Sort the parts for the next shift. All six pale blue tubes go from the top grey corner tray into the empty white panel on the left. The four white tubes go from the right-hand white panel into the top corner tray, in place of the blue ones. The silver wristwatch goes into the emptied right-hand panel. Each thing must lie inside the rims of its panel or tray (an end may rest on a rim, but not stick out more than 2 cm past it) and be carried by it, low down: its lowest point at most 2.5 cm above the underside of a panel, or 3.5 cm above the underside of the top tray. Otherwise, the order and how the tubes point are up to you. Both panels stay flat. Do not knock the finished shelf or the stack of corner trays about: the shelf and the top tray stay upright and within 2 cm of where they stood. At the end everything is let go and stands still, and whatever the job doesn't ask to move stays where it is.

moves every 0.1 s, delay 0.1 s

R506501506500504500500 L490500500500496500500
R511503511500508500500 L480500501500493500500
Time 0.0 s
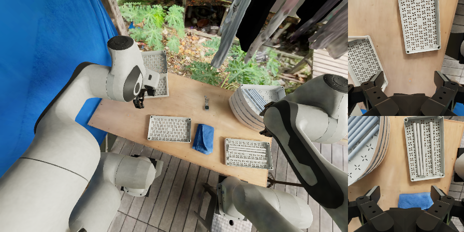C572 R606661299501600497479497402085e583572187 L466657328500600500482500402085e447574211

R524506524501518500500 L458500499500485500500
R534510536500525500500 L439499498500478500500
R543515546500531500500 L424498491500472501500
R548518552499535501500 L418497484500469501500
R550520556499537501500 L418497475500468501500
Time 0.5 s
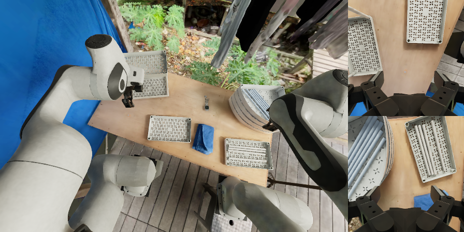C572 R617662308501600500452501412085e584569197 L446656328501600500508500400085e450574209

R551520558498537502500 L421496468500467501500
R548519557499536502500 L425496461499467501500
R546518555499534502500 L428495456499468501500
R536516546499528501500 L434495452499470501500
R528513538499522501500 L439494450500471501500
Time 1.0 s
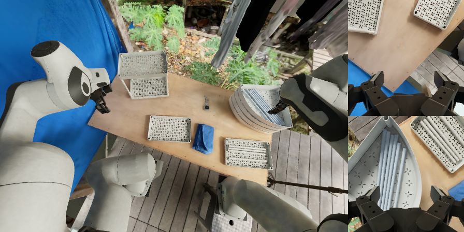C572 R634667326501600500420501440085e590565218 L416653316500600500546500411085e458577204

R516510526499514501500 L454495457500477500500
R508506517500508501500 L467496465499482500500
R504504510500504501500 L483499478499489500500
R502503506 L493501487498493501500
R501503505 L498502493498496501500
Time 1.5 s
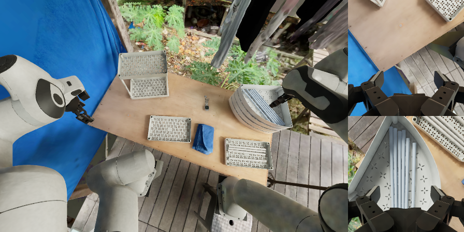C572 R638668331500600500414500449085e593566227 L403651306501600502564501423085e463580201

R501504504 L499503494498498501500
R501504504 L500503494
R501504503 L500503494
R500502503 L500502495
R500501502 L501502496
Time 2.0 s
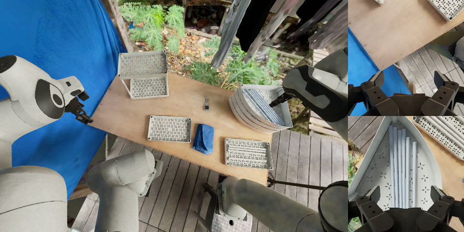C572 R638669332500600500413499450085e594566228 L403652305500600501565500424085e464580201

L501502498
hold
hold
hold
hold
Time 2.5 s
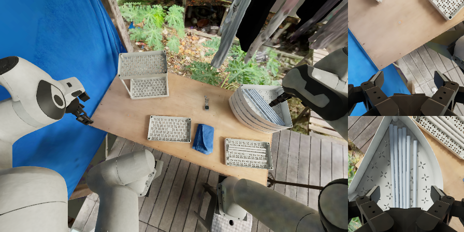C572 R638669332500600500413499450085e594566229 L403652304500600500565500424085e464580200

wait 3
R499509502
R498518506
R497536510
R495551513
R496557510
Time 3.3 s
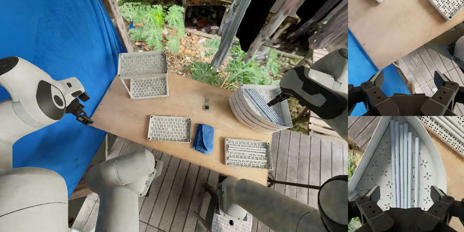C572 R638675335500600501413500450085e595567232 L403652304500600500565500424085e464581200

R497557506
R498545502
R498534500
R498524499
R498520499
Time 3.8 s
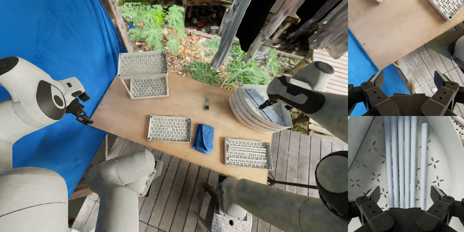C572 R637691337499600500413499450085e599569241 L403652304500600500565500424085e464581200

R498513499
R498509498
R498506498
R498504498
R498503498500500499492
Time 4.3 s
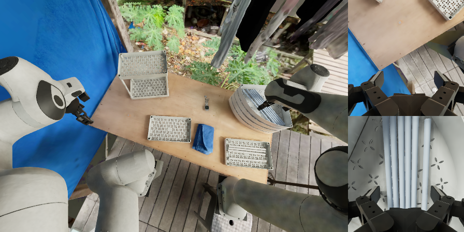C572 R637694337499600500413499450085e600569243 L403652304500600500565500424085e464581200

R498503498500500499492
R498502498500500499487
R498500498500499499492
R499497498500499499486
R501495499500499499492
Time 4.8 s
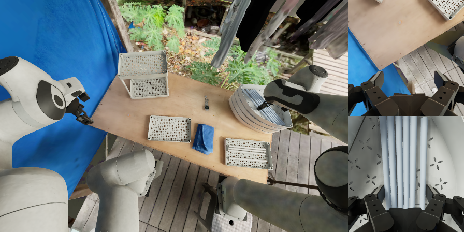C572 R636695337499600500413499450066e600569243 L403652304500600500565500424085e464581200

R502495498500500499487
R501496497499500499492
R501495497499500499494
R501496497
R501496496499500500460
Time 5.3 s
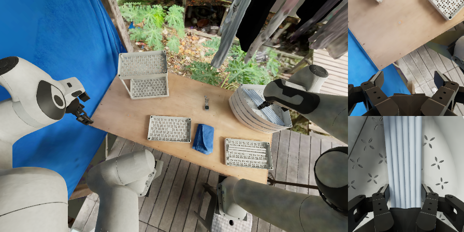C572 R636694337500600501413500450052e600569242 L403652304500600500565500424085e464580200

R501496496499499500460
R501496496498499500460
R501497496498499500460
R501497496498499500460
R501497497
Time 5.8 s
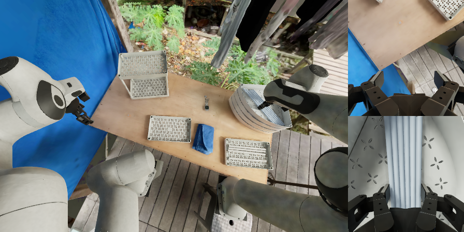C572 R636694337500600500413500450050e600569242 L403652304500600500565500424085e464580200

R501497498
R501497500
R501498501
R501498502
R501499502
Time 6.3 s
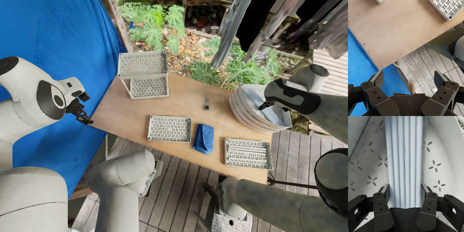C572 R637693336500600499413499450050e599569242 L403652304500600500565500424085e464580200

R500499502
hold
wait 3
R500491500
R500481500
R500465500
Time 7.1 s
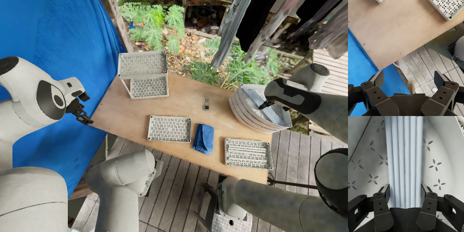C572 R637692336500600499414499450050e599569240 L403652304500600500565500424085e464580200

R500453500
R493442498501499500490
R487437496502498500490
R460454491502491500490
R435473487502485501490
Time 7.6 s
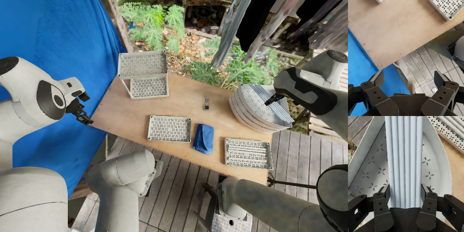C572 R634672336500600499415500447050e595567232 L403652304500600500565500424085e464580200

R414494482501480502490
R403509478501478503490
R401517475501478503490
R405519474502478503490
R408521476503478503490
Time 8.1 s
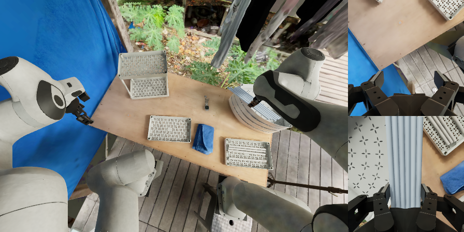C572 R601672330499600497433497426050e588565222 L403652304500600500565500424085e464580200

R411523478504478503490
R412526479504478503490
R413528480504478503490
R414530481504479504490
R414531482504479504490
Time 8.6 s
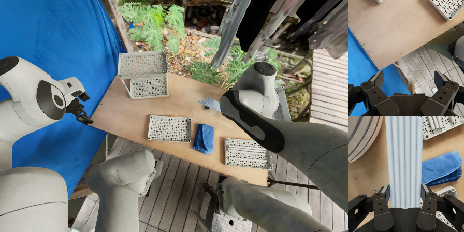C572 R566680322497600498458497409050e584566217 L403652304500600500565500424085e464580200

R414533483503479504490
R413535485502478504490
R412537486502478504490
R411538487501478505490
R409538489500479505490
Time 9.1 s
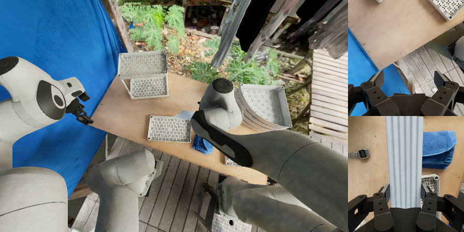C572 R534689313496600500487499401050e581566223 L403652304500600500565500424085e464580200

R408537491500479505490
R409540493500479504490
R410544494500480504490
R425552496499485504490
R438558498498489504490
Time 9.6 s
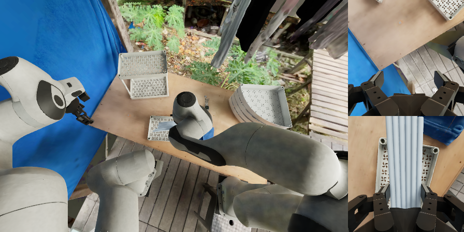C572 R504700307495600500517501401050e575570239 L403652304500600500565500424085e464580200

R460555502498495504490
R475549505498499504490
R485534507499502504490
R489520506500502503490
R490509505501503503490
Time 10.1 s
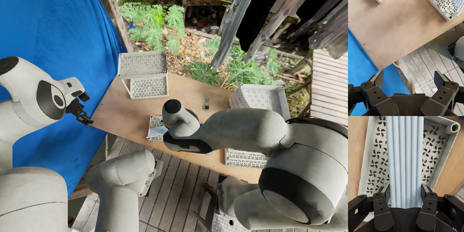C572 R496716306494600497523498403050e570576254 L403652304500600500565500424085e464580200

R490503504501503503490
R491502503501503503490
R492503502501502502490
R494504501
R496504500
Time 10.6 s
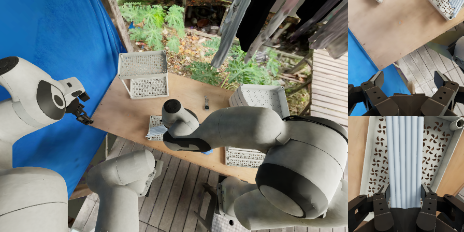C572 R495716307492600498522500402050e569577256 L403652304500600500565500424085e464580200

R498503501
R499502501
hold
hold
hold
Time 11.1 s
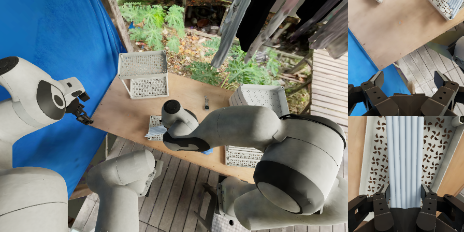C572 R494717307492600498521500402050e569578257 L403652304500600500565500424085e464580200

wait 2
R501505501
R501511502
R500517502
R499522501
R498523500
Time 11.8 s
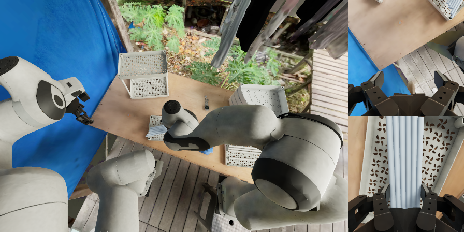C572 R494720308492600498522500402050e568579259 L403652304500600500565500424085e464580200

R497523500
R497516500
R497509501
R497503501500501501518
R498499502500501501518
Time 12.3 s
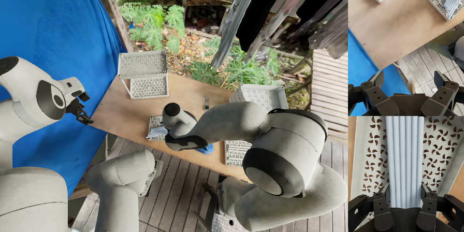C572 R494726307492600498522499402050e566582262 L403652304500600500565500424085e464580200

R498498501500501501518
R499498500500501500511
R500489499
R501479498
R501460498500500500517
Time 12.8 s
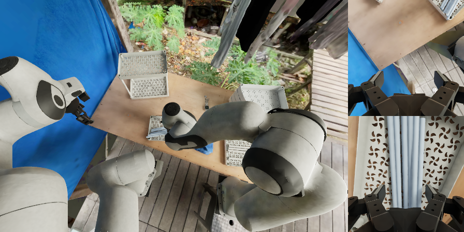C572 R493725308491600499521500402068e567581261 L403652304500600500565500424085e464580200

R503443496499500500517
R506422496499499499513
R509407496
R512404495500498498500
R512407492500498498500
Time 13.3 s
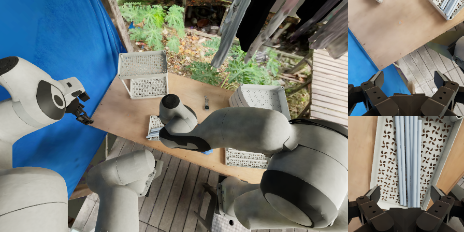C572 R490701310489599499519501402085e571574249 L403652304500600500565500424085e464580200

R513428490499498498500
R512448489499498498500
R511472490498498498500
R509489491497498498500
R508499492496498499500
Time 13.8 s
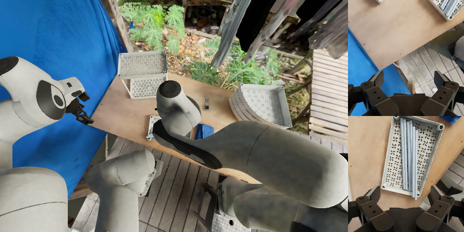C572 R492680309491600502519503402085e575568234 L403652304500600500565500424085e464580200

R507502492496498499500
R506502492496498500500
R505501492496497500500
R504501493497498500500
R503500495
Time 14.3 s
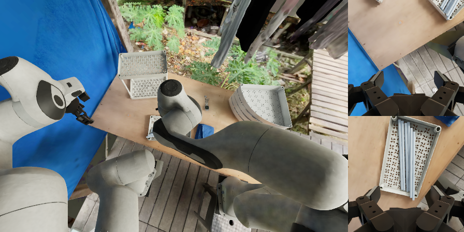C572 R493680308491600498520500402085e576568233 L403652304500600500565500424085e464580200

R502499497
R502499498
R502499499
R502499500
R502499500
R502499500
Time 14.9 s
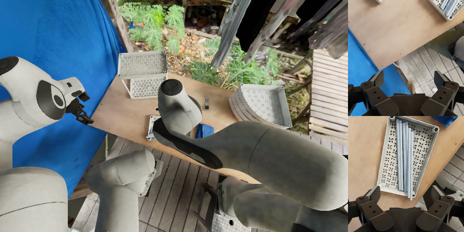C572 R493680308491600497521499402085e576568233 L403652304500600500565500424085e464580200

hold
hold
hold
hold
hold
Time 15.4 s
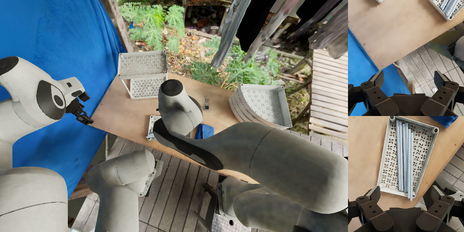C572 R494680307491600498521500402085e576568231 L403652304500600500565500424085e464580200

hold
R509498501500502500500
R519496501500504499500
R541491502500508499500 L508501504
R560486503500512499500 L516503509500502500500
R580480504501516499500 L536508521501504500500
R593476503501518498500 L554513531501505500500
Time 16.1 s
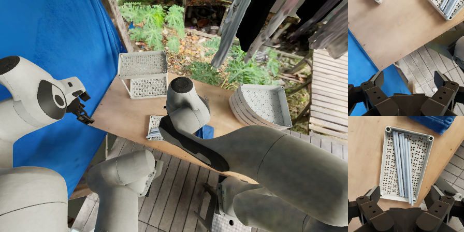C572 R507678309491600497510497401085e579567224 L405652306500600500563500422085e462580201

R599474501502519498500 L573519538502506500500
R599474499502520498500 L585524540502506501500
R598475496501519498500 L592527534503507501500
R596476494501519499500 L594528528503507501500
R595478491501519499500 L595528518503507500500
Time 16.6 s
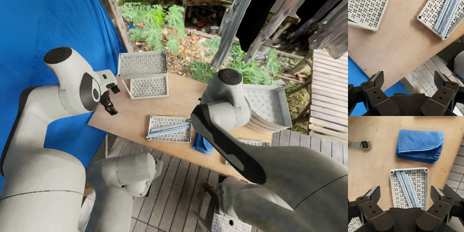C572 R544669312493600498484497401085e583567205 L434658320498600502553503415085e458579202

R595479489501519499500 L595527510503506500500
R596481485500520498500 L595527499503506500500
R597482482500520497500 L595527491504506500500
R597483477500521496500 L593527481504506500500
R596484473500521496500 L591527474504506500500
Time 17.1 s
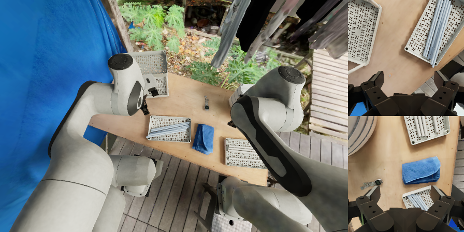C572 R580661308492600500458497409085e583571191 L471666322498600505541506409085e453578203

R594486467500521496500 L589527468503506500500
R593487463499521496500 L587526466503506499500
R590488457499521496500 L586527465503505499500
R588488453499521496500 L586527465503505499500
R583488446499521496500 L586528465502505500500
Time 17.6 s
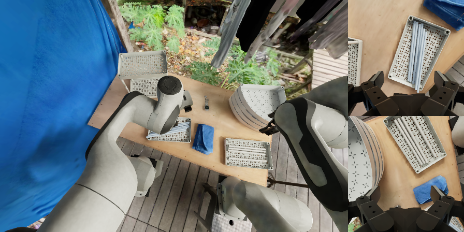C572 R615656295494600501434497425085e577575183 L504674310498599510530510405085e450577205

R580487441499521496500 L588527465501506500500
R573486433498521496500 L591526466501506500500
R567485427498521496500 L594526466500505499500
R559484421498521497500 L595527465499505499500
R553482417498521497500 L595528466498505499500
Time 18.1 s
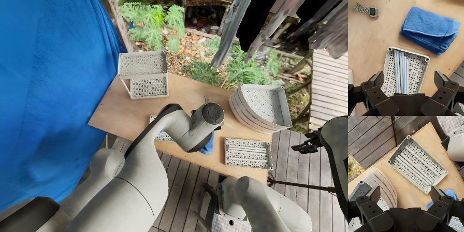C572 R642652271497600501416498446085e567580179 L537682297499599515518515403085e457572217

R545482419498519497500 L594529469499506500500
R540482423498518497500 L594530471498506500500
R531484440498514497500 L583530473497504500500
R521489463498508497500 L571523478495502497500
R516492473497506498500 L574521476492502495500
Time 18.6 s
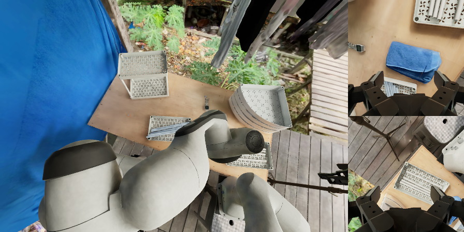C572 R655647246498600503406500465085e557586177 L566690286497597523505523403085e471569242

R512495484496503498500 L555517483492500496500
R511496488496502499500 L561523476492501499500
R510496491497502499500 L567530471494502501500
R509496492497502499500 L578534465497504502500
R509496492497502499500 L585537461498505503500
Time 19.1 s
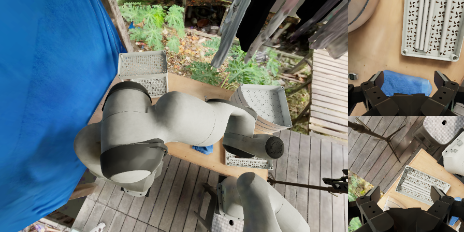C572 R655646244499600503406500467085e555587177 L589696279503598519499519402085e484577272

R509496493497501499500 L583536465499504503500
R508497494497501499500 L579534471500504503500
R506498497 L564527482
R504500500 L550520489500500501500
R502501502 L532511497
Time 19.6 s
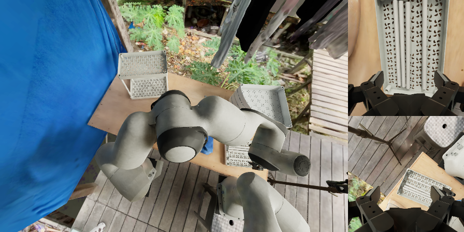C572 R658645241501600501406501467085e556586177 L614708267502598519491519402085e506594279

R501501502 L518503502
R500501502 L509498504
R499500502 L505495503
R499499502 L503495502
L502495500
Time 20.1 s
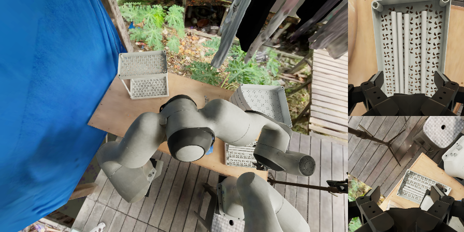C572 R658645242500600499405500468085e557585178 L619709268502598518492518402085e510599280

L501497499
L501498499
hold
hold
hold
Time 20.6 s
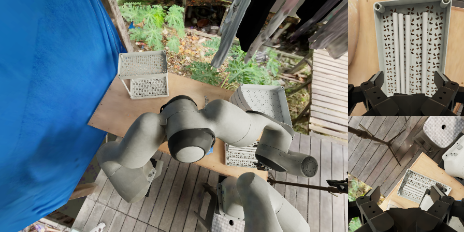C572 R658645242500600500405500468085e557585177 L619708268501598519492519402085e511600279

hold
L500509499
L500518500
L501533500
L502546500500498500500
L504549499
L506547498
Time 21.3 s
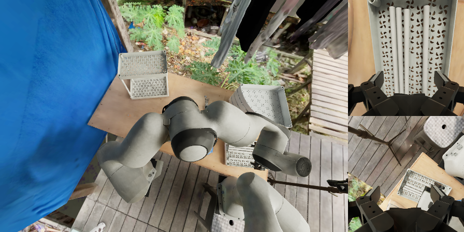C572 R658645242500600500405500468085e557585177 L618718269499598520492520402085e513604280

L507537498498499497500
L507527499498499497500
L507515501499499497500
L507506501500499497500
L507501501500500497500
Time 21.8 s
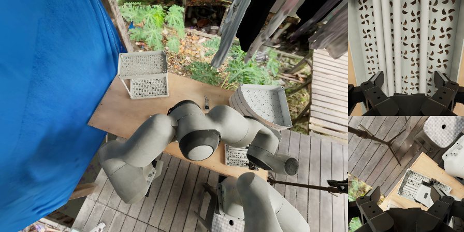C572 R658645242500600500405500468085e557585177 L618729268498598519492519402085e517610281

L507499500500500497500
L506500505500500497500
L505500509
L504501514
L504500516
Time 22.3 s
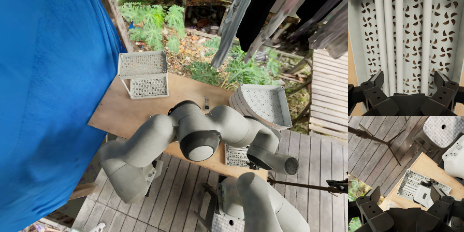C572 R658645242500600500405500468085e557585177 L619729270499598520493520402085e517610281

L503500515498500498500
L503500513497501498500
L502502509493502499500
L501504506490502500500
L501505502486502500500
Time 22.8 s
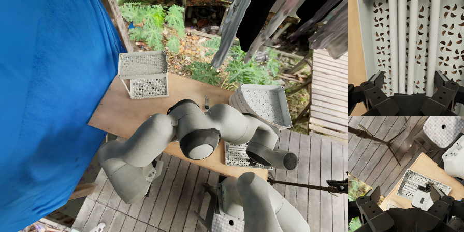C572 R658645242500600500405500468085e557586177 L620729274500598519494519402085e517611282

L501506499484501500500
L501506497484501500500
L502505496484501500500
L502503495487501499500
L502501494490502499500
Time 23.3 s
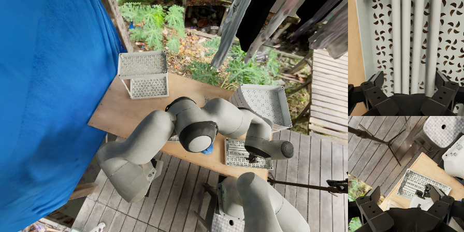C572 R658645242500600500405500468085e557586177 L619732276499600506495506400085e516613287

L502500494493502499500
L502499494494501499500
L502497494495501499490
L502494495495501499490
L501493497496501499483
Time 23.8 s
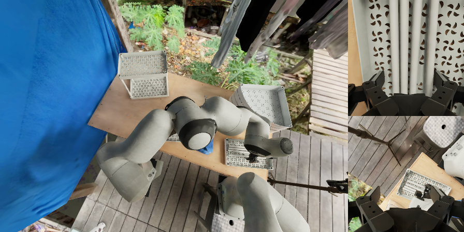C572 R658645242500600500405500468085e557586177 L620731274499600502494502400075e515614288

L500494500497501499491
L499494500497501500483
L498494500498501500490
L498494500498501500483
L497495501498501500490
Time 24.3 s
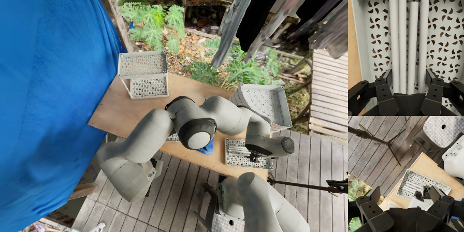C572 R658645242500600500405500468085e557586177 L621730274500600501494501400054e515614288

L497495501498501500492
L496496502
L496496502499501500460
L496496501499501500460
L496496501499501500460
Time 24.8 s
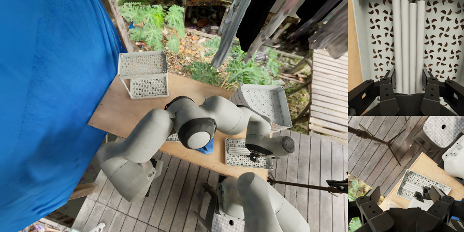C572 R658645242500600500405500468085e557586177 L621729274500600501494501400043e515614288

L496497500499501500460
L496497500499501500460
L496497500
L497497499
L497497499
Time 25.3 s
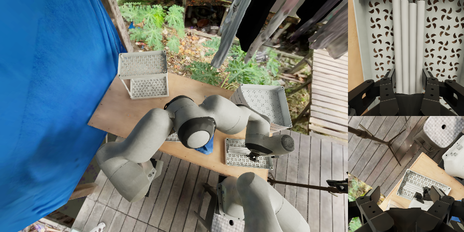C572 R658645242500600500405500468085e557586177 L620729274500600499493499400043e514614289

L498497499
L499498499
hold
hold
hold
